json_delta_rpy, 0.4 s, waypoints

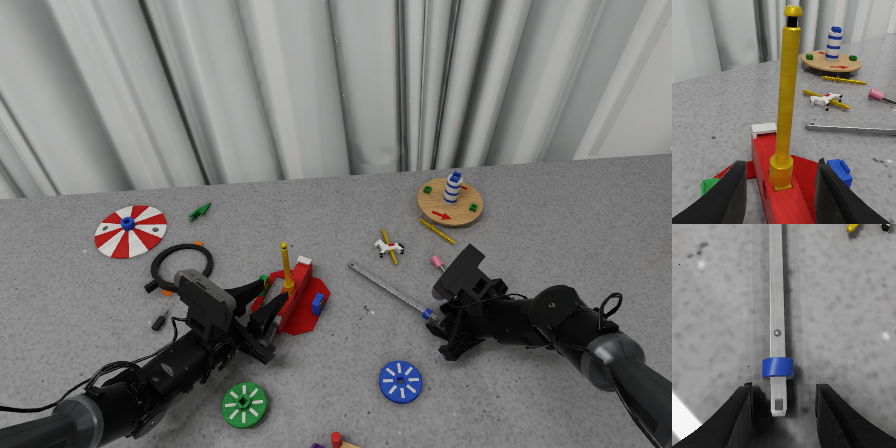R 357 -228 14, 46 40 -79, 69 -72 4, 33. L 388 29 71, 72 -68 -17, -69 -73 0, 34. Camera 2 -30 654, 66 -7 -75, -10 -99 0

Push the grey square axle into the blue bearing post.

{"right": {"position": {"x": -0.9, "y": 3.5, "z": 1.6}, "rotation": {"roll": 0.1, "pitch": -0.2, "yaw": 0.8}}, "left": {"position": {"x": 0.3, "y": -0.2, "z": -0.3}, "rotation": {"roll": -0.4, "pitch": -0.3, "yaw": 0.2}}}
